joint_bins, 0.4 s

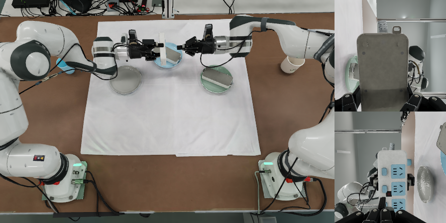R joints -30 68 67 -104 59 144 -47, 568 -41 205, -2 100 -1, 0 -1 -100, 0. L joints -2 45 -24 -103 -98 114 59, 571 42 185, 2 -100 1, 1 1 100, 71. Camera -95 18 1033, 36 1 -93, -1 -100 -1

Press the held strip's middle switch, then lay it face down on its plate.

128 128 128 128 128 128 128 1 128 128 128 128 128 128 128 87
